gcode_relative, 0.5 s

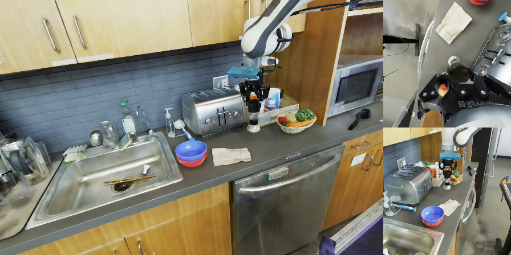R 576 10 197, 2 -2 -100, 98 19 1, 56. Camera -24 598 493, 83 -37 -42, -46 -88 -12

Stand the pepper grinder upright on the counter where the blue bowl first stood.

G91 G1 X13.2 Y10.2 Z-33.8 A0.0 B0.3 C0.0 S16.1
